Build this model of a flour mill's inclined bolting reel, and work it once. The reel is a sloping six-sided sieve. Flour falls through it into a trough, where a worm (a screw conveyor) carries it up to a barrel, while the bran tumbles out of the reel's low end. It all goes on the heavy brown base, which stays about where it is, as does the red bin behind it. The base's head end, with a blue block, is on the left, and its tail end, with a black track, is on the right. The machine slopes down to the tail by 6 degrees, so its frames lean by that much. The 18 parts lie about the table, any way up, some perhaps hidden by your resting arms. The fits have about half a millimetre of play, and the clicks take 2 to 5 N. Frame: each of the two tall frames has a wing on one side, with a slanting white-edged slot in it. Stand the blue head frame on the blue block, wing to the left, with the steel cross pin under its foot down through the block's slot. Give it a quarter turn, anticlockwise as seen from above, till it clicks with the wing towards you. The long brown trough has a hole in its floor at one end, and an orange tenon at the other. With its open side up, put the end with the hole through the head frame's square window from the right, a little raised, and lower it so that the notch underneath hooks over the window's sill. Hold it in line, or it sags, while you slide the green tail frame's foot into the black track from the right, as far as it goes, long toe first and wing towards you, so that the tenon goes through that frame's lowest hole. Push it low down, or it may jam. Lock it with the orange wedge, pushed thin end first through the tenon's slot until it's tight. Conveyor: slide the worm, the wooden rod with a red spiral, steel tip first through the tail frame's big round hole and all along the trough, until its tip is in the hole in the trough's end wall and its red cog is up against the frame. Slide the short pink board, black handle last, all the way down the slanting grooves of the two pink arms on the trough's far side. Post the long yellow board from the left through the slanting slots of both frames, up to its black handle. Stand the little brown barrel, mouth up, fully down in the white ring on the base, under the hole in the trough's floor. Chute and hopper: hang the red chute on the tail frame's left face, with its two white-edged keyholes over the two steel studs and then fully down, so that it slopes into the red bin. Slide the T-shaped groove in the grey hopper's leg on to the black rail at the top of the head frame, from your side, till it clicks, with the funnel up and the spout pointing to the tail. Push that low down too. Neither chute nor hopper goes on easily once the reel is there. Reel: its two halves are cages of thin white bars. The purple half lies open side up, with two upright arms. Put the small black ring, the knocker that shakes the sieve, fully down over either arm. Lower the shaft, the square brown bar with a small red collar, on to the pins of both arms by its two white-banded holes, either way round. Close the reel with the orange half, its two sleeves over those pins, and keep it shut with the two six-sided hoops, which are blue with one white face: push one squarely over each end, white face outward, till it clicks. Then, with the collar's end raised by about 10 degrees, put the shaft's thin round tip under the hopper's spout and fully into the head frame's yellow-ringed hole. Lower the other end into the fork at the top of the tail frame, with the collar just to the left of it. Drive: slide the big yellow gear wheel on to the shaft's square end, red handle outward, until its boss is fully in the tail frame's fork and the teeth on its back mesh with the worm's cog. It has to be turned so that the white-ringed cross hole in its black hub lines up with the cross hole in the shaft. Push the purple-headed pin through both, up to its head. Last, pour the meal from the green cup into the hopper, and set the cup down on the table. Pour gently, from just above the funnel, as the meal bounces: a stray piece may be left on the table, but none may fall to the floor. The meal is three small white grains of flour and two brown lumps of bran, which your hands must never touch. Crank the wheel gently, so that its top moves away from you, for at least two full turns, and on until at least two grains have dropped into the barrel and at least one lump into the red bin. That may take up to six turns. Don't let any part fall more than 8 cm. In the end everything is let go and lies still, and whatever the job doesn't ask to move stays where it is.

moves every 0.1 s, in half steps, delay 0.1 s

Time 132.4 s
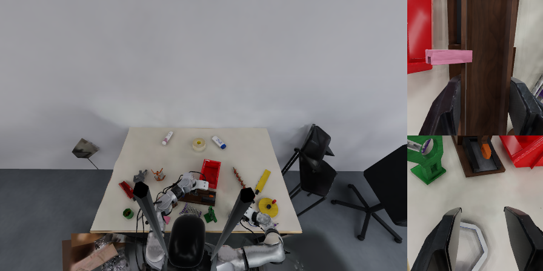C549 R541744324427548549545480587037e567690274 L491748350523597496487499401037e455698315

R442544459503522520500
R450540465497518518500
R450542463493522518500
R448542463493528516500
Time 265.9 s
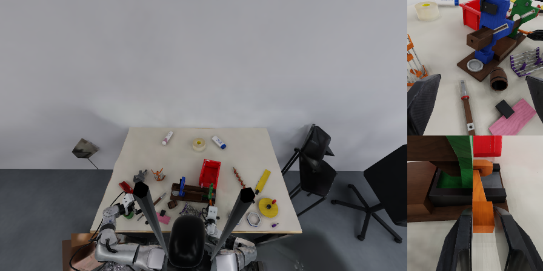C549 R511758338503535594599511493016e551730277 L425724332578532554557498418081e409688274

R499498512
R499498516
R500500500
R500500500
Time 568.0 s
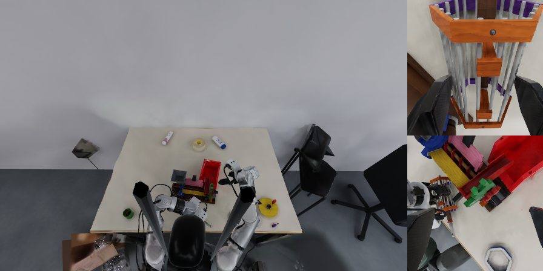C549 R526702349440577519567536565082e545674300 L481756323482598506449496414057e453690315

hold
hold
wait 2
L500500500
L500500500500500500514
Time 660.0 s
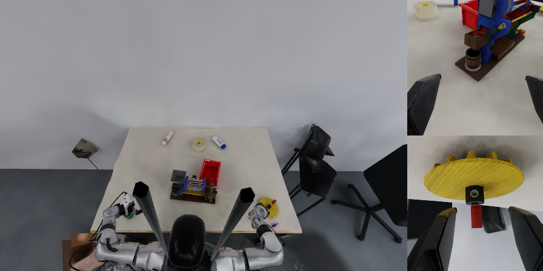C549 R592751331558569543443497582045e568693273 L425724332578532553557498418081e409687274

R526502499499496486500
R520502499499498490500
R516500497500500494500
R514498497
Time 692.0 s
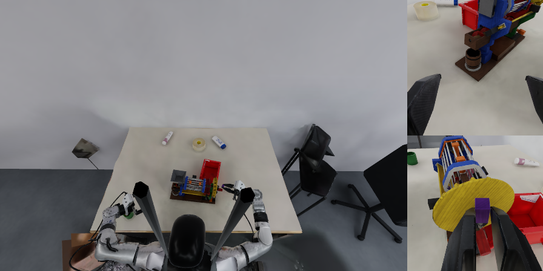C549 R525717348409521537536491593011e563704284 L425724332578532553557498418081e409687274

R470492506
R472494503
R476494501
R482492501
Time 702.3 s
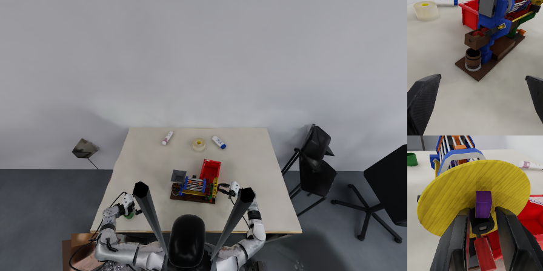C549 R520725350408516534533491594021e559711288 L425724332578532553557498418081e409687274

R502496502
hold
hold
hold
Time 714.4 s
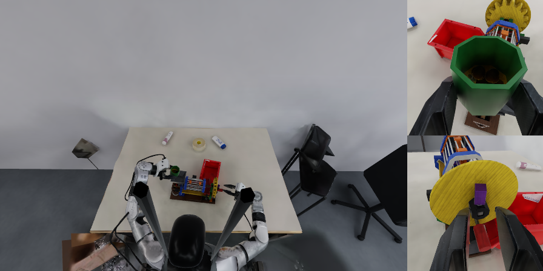C549 R527723348407516535534491594021e561709286 L463701358580557517517506402046e427688305

L510488493508506496490e494488492
L512486493506506496490
L516480493506506496490
L516478495506506498490
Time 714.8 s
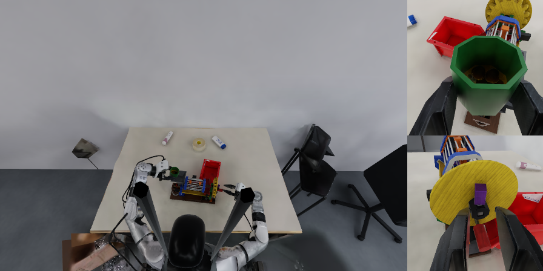C549 R527723348407516535534491594021e561709286 L463702357580557518517506402046e426688304

L514476495506506498490
L514478495506506496490
L510484495504504496490
L508490498
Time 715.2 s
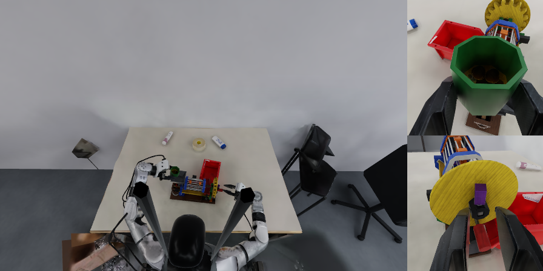C549 R527723348407516535534491594021e561709286 L464700357581556517515508402046e426687304

L504492500
L502496500
hold
hold
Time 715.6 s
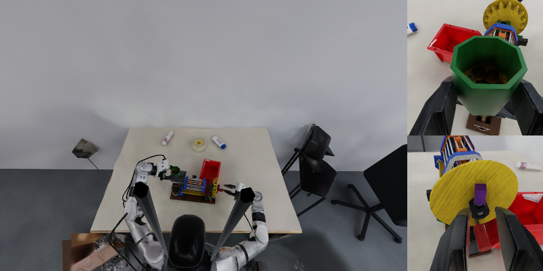C549 R527723348407516535534491594021e561709286 L465699357581555517515509401046e426687304

hold
hold
L490504505501500516490
L480508507504500532490
L474512509506498546490
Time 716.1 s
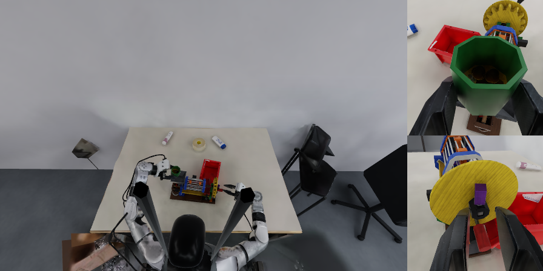C549 R527723348407516535534491594021e561709286 L464698357578559518513512402046e427686304

L474516507508498548490
L478514505508498548490
L482512503509500550490
L484508503507498550490
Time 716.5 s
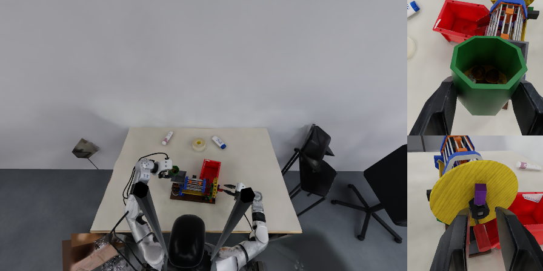C549 R527723348407516535534491594021e561709286 L461699358561576522509520403046e429681305

L482504505507498550490
L482504505508498548490
L480506505509498550490e516468495
L480508505509496550490e514468493
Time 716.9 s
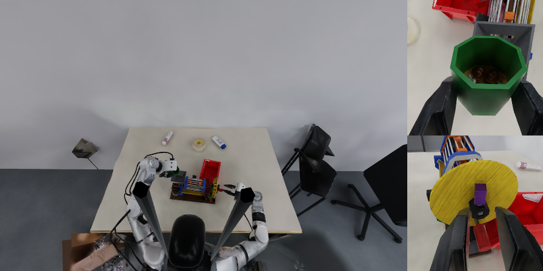C549 R527723348407516535534491594021e561709286 L459698358539588526502528404046e432677305

L482512505509496550490
L484518503506498546490
L482512507510496548490
L482510507511496550490
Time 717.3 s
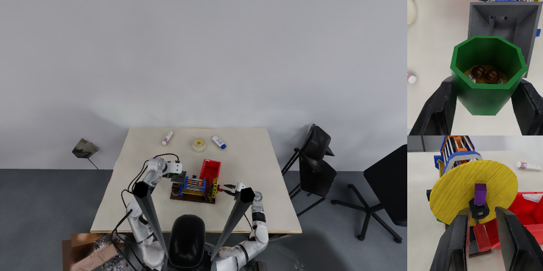C549 R527723348407516535534491594021e561709286 L458699358515594530494532405046e434672304

L482508507513496549490
L482508507513496549490e524474495
L482506507512496547490e526472495
L484510505510496548490
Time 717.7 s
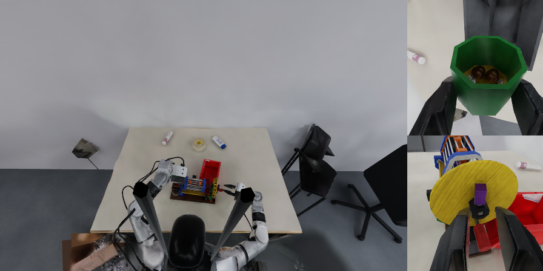C549 R527723348407516535534491594021e561709286 L457700359489592538483536408046e438669304

L484514505510496546490
L486504507512496543490
L488500507512496541490
L490500507510496536490
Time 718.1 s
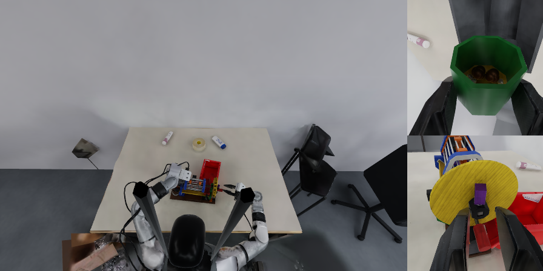C549 R527723348407516535534491594021e561709286 L457702358469585542475535410046e443666304

L488498505510496532490e534482496
L488498505507496528490e534482494
L490500503505494526490
L488498505507494524490
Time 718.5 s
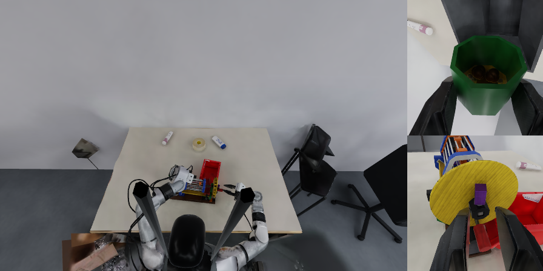C549 R527723348407516535534491594021e561709286 L457702358456577545469534411046e448664303

L490496505507496524490
L490496505507496524490
L490494505507496524490e532492496
L490492505507496524490e532492494
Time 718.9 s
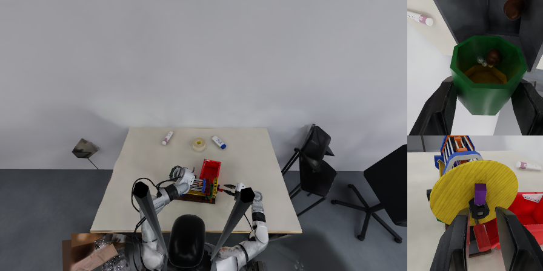C549 R527723348407516535534491594021e561709286 L458702358447570547464532412046e452663303

L490492505507496520490
L488490507509496518490
L490488505509496518490
L490488507509496514490
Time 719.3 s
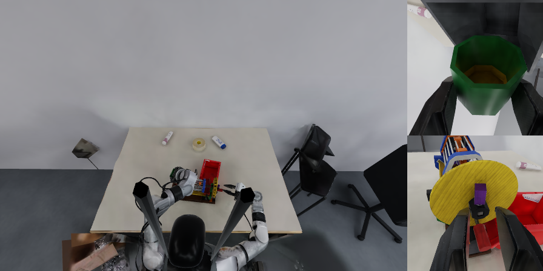C549 R527723348407516535534491594021e561709286 L458702358441565548462530413046e456663303

L488488507507496510490
L486488509506496506490
L488488509506496506490
L488488509506496506490
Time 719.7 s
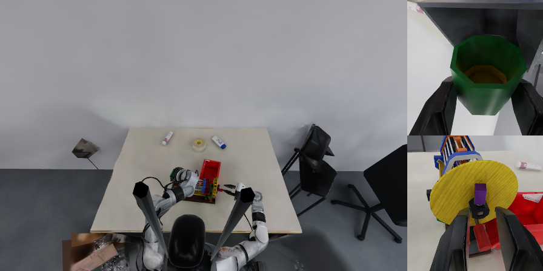C549 R527723348407516535534491594021e561709286 L458702358439563548461529413046e457663303

L490490509506498504490
L494494504
L498498502
hold
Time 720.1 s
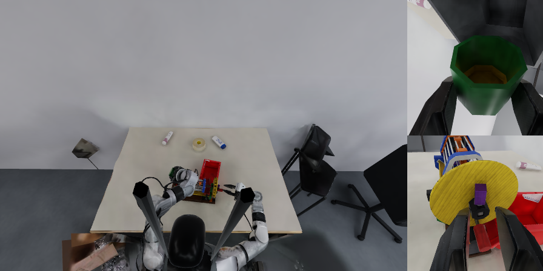C549 R527723348407516535534491594021e561709286 L457700358437561549462531413046e458663303

hold
hold
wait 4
L496496502497500484490
L492490502494498470490
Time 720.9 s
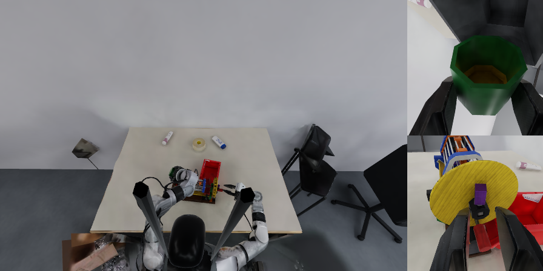C549 R527723348407516535534491594021e561709286 L456700359438561549462532413046e456663303

L492488502494498456490
L498488502494500454490
L502488502494502452490
L506490502492502452490
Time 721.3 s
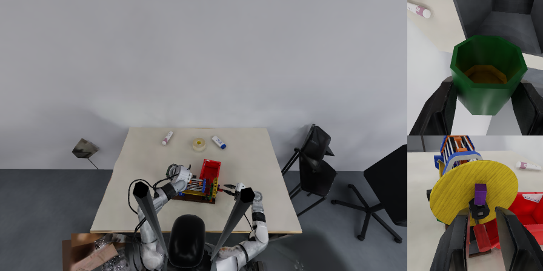C549 R527723348407516535534491594021e561709286 L453699359454577545474537411046e448662302

L508492500490504452490
L510496499488504453490e474500493
L504494504496510454490e465502488
L497490510504514456490
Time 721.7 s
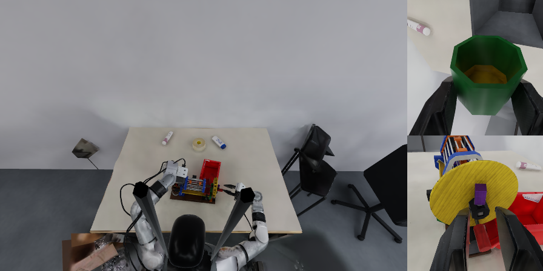C549 R527723348407516535534491594021e561709286 L452698360476588541484538409046e441663300

L487484515514516457490
L495482516518520459490
L495488512518520457490
L494492508516520457490
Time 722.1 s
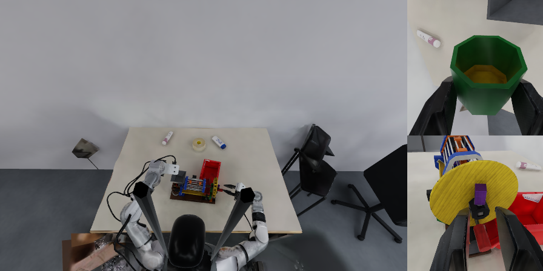C549 R527723348407516535534491594021e561709286 L445696363499586551490550414046e431666297

L498496504516518455490
L498496502516516455490
L498498498516514453490
L500500496516516453490
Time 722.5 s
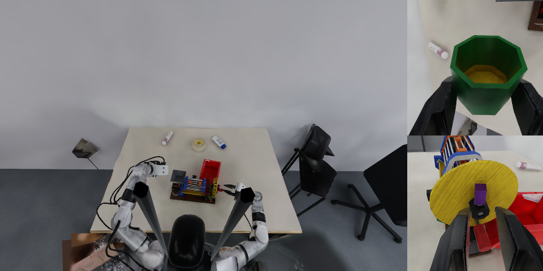C549 R527723348407516535534491594021e561709286 L439698364522579557500558419046e422672292

L496500494516512451490
L496498494515512449490
L492498492513508449490
L490498493513506449490
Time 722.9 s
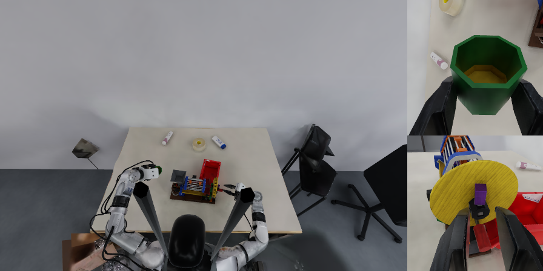C549 R527723348407516535534491594021e561709286 L434703362541568560514560422046e416678289

L488498491511502447490
L485500489509500447490
L479502485509496447490
L475504483507492448490
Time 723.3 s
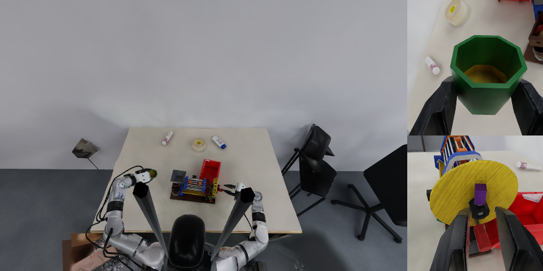C549 R527723348407516535534491594021e561709286 L428708359556555562532555423046e413683286

L469510482503488450490
L467514482502484452490
L463518478500478456490
L461522476498474458490
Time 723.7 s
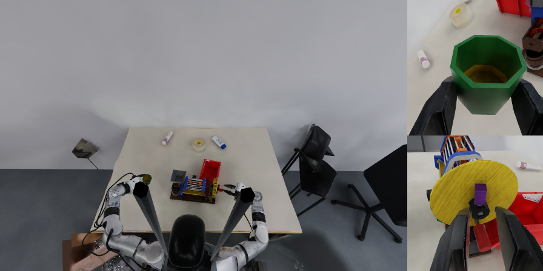C549 R527723348407516535534491594021e561709286 L421716354560544566552541425046e411687284

L461526476496470460490
L461530476496468464490
L457532474496464468490
L457536472495462472490
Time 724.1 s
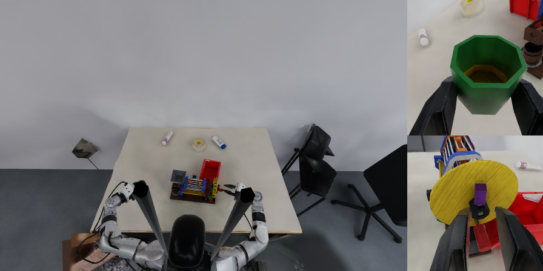C549 R527723348407516535534491594021e561709286 L414724348554539575572525435046e410688280

L456540470495460474490
L456542470495458476490
L454544468495456480490
L452544468497454482490
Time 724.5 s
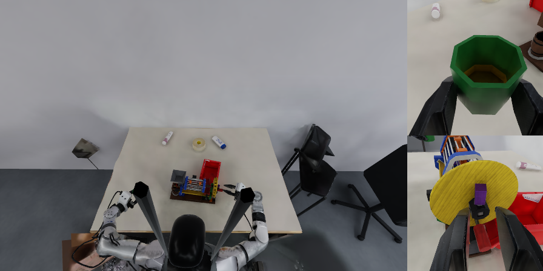C549 R527723348407516535534491594021e561709286 L407733342541538583587512452046e409689276

L452546466497452484490
L454540470501452486490
L457528480509454488490
L459520488515454489490
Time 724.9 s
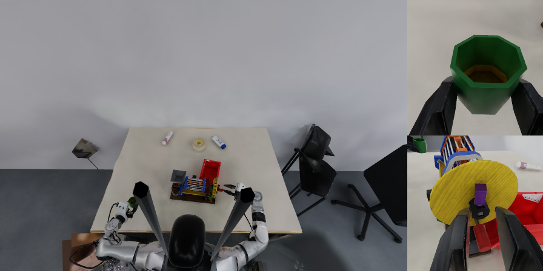C549 R527723348407516535534491594021e561709286 L399749331518548586597503477046e408692273

L466502506526456491490
L469492512526460495490
L469512490512468495490
L473518479506474498490
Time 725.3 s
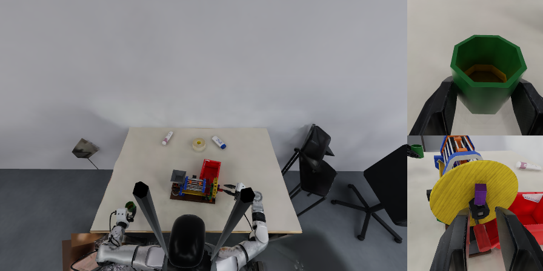C549 R527723348407516535534491594021e561709286 L395753329500540591600500500046e407698270

L477516483506478500490
L479516481504480500490
L481514481500484502490
L483512481500488500490e499514476
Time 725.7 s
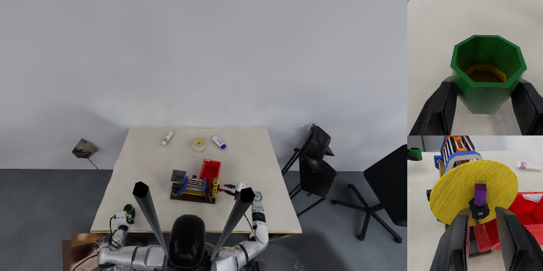C549 R527723348407516535534491594021e561709286 L392756328491538592599499510046e407702268

L485512483500490500490e501514472
L490506493504490500490
L492496502506492502490
L490504493502492502490
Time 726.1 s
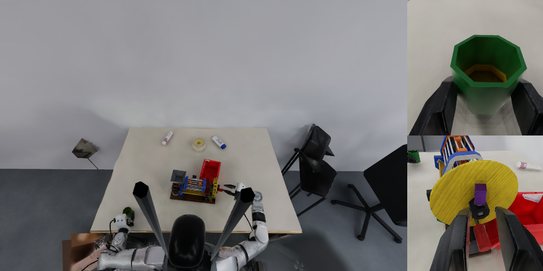C549 R527723348407516535534491594021e561709286 L391759325486538591599499516046e407704265

L492502492502494500490
L494498494
L494494496
L494496496
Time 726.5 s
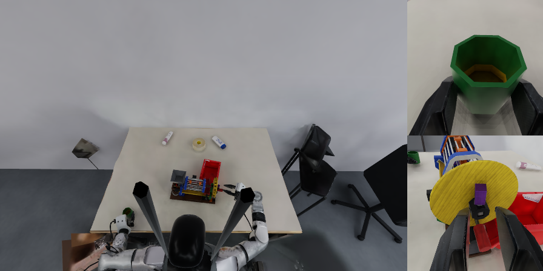C549 R527723348407516535534491594021e561709286 L391759325485538591599499517046e407705265

L494496496
L494496496
L496496496
L496498498
hold
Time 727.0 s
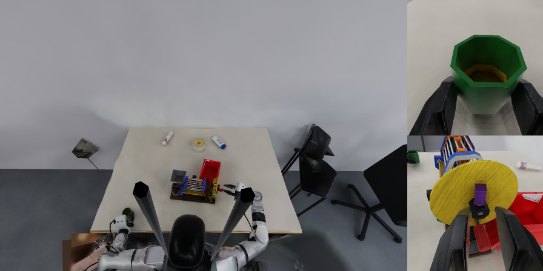C549 R527723348407516535534491594021e561709286 L390759324484538591598499518046e407705265

hold
hold
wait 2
L500506498
L500512498
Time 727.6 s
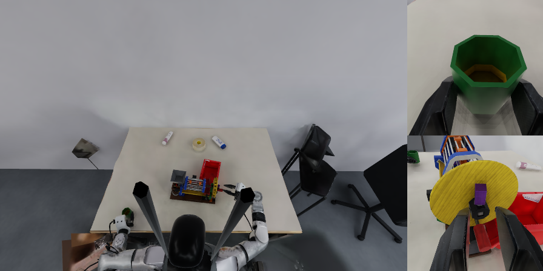C549 R527723348407516535534491594021e561709286 L390759324483537591598499518046e407705265

L502514498
L506516500498502502490
L506520498
L508520498e505520484
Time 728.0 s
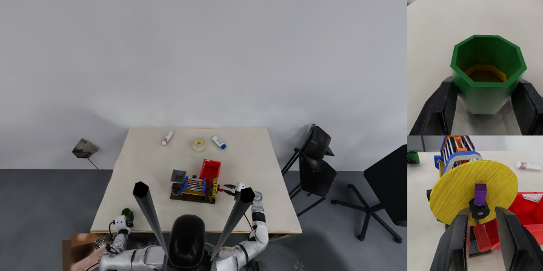C549 R527723348407516535534491594021e561709286 L389761324482537591598500519046e408707264

L506514498e503514484
L506502506
L504500508
L506502504
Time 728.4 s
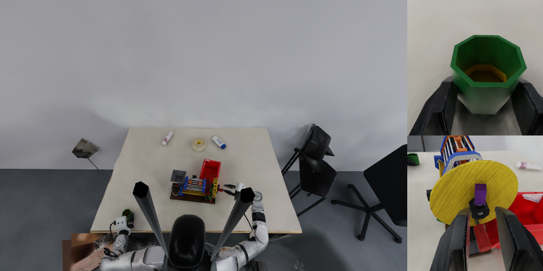C549 R527723348407516535534491594021e561709286 L389762323482538591598500519046e408709262

L506502504
L508502504
L506502502
L504502502
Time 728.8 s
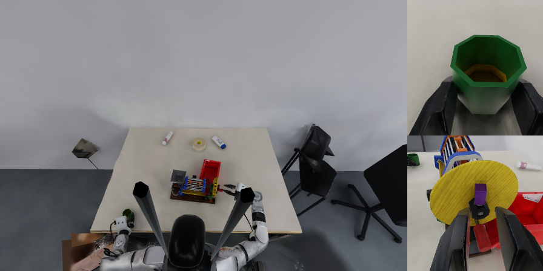C549 R527723348407516535534491594021e561709286 L390763324483538591598501518046e408709262

hold
hold
hold
L500500500500500500514
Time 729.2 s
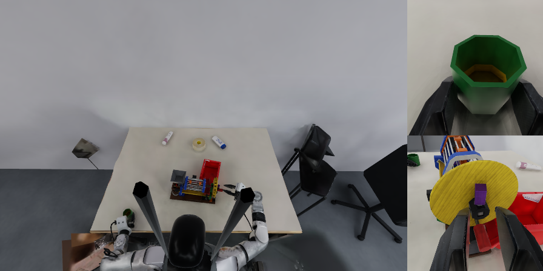C549 R527723348407516535534491594021e561709286 L390763324483538591598500518046e408709262

L500500500500500500510
L500500500500500500509
hold
hold
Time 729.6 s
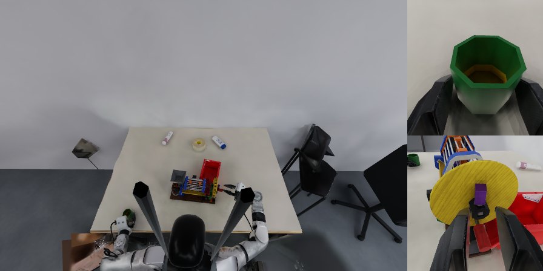C549 R527723348407516535534491594021e562708286 L390763324483538591598500518055e408709262

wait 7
R503474490504496492480 L503494488
R509446480507492484480 L505490476
R509426472509488480491 L507484472
R496426470509484474500 L506480466
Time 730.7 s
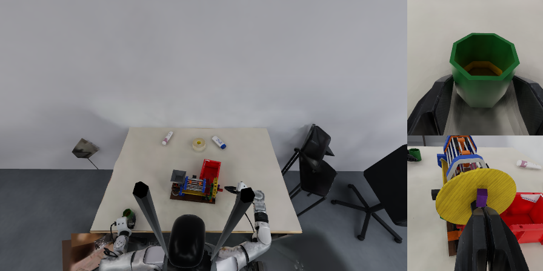C549 R529716345408523532530485594000e563703284 L391762321484538591598500518055e408707261

R486434469508484468500 L506476462
R479460479508488460500 L508476456
R475484489508490458500 L510476455e501478472
R482502507506496456500 L505484472e501486476
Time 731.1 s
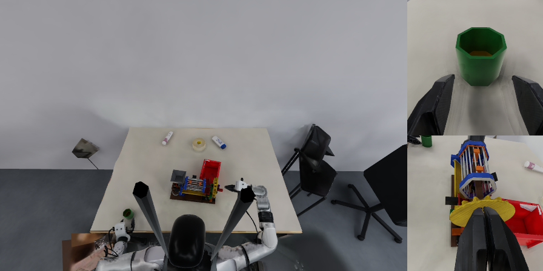C549 R526706341412540526517474595000e565695283 L392759313483538591598500518055e407704259

R493508516506500456500 L506486494
R508512530502504454500 L502494506
R512516535498506454500 L502500498
R518532531500502454500 L500502496
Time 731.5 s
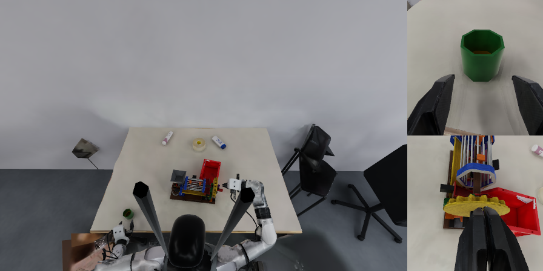C549 R524706345425561527507467594000e563691287 L392756313483536592598500518055e407702257

R523550525502500454500 L502504496
R513554515504494462500 L500502496
R501544510507492472500 L500502496
R496536506507492480500 L500502496
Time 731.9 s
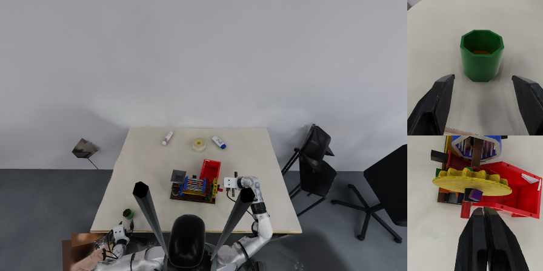C549 R527714348441576527498465594000e561691290 L392757312483537591598500518055e407702257

R486522505505494488500
R484512507502496494500
R482506509 Le501502488
R483502511 Le501502488
